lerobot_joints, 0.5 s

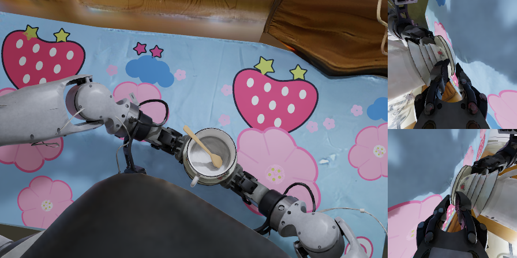R joints -46 -44 6 -92 -148 2 -25, 296 -7 59, 6 86 -51, 4 51 86, 12. L joints 78 -45 -45 -92 163 5 40, 291 97 60, 15 -85 -51, -9 50 -86, 12. Camera 185 10 1053, 15 10 -98, 55 -84 0
{"right_j1.pos": -45.6, "right_j2.pos": -43.5, "right_j3.pos": 5.5, "right_j4.pos": -91.9, "right_j5.pos": -147.5, "right_j6.pos": 1.5, "right_j7.pos": -24.8, "right_grip.pos": 10, "left_j1.pos": 77.7, "left_j2.pos": -44.5, "left_j3.pos": -45.3, "left_j4.pos": -91.8, "left_j5.pos": 163.2, "left_j6.pos": 5.2, "left_j7.pos": 39.6, "left_grip.pos": 10}

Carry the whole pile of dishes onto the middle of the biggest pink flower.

{"right_j1.pos": -43.4, "right_j2.pos": -38.5, "right_j3.pos": 7.2, "right_j4.pos": -84.6, "right_j5.pos": -144.7, "right_j6.pos": 9.7, "right_j7.pos": -34.4, "right_grip.pos": 0, "left_j1.pos": 66.8, "left_j2.pos": -54.2, "left_j3.pos": -36.0, "left_j4.pos": -86.4, "left_j5.pos": 163.4, "left_j6.pos": -0.8, "left_j7.pos": 35.3, "left_grip.pos": 0}
